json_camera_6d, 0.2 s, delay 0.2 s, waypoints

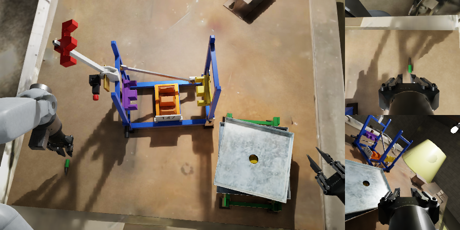R 406 111 941, -42 -71 56, 57 -69 -45, 31. L -355 136 1107, 2 55 84, -100 -3 4, 22. Camera 1149, 0 -32 -95
{"right": {"position": [0.406, 0.111, 0.941], "rotation": [-0.706, -0.137, -0.695, 0.572, -0.687, -0.447], "gripper": 0.031}, "left": {"position": [-0.355, 0.136, 1.107], "rotation": [-0.051, 0.837, -0.545, -0.999, -0.034, 0.041], "gripper": 0.022}}

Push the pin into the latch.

{"right": {"position": [0.406, 0.112, 0.942], "rotation": [-0.717, -0.130, -0.685, 0.563, -0.688, -0.458], "gripper": 0.031}, "left": {"position": [-0.367, 0.135, 1.108], "rotation": [-0.059, 0.834, -0.549, -0.998, -0.057, 0.021], "gripper": 0.021}}
